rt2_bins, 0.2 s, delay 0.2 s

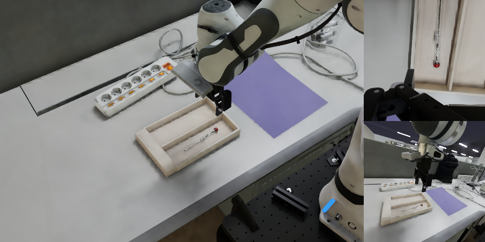R 439 140 156, 0 1 -100, 100 10 0, 88. Camera -228 680 1115, 53 -35 -77, -56 -83 0

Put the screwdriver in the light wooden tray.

0 128 128 128 128 128 128 2
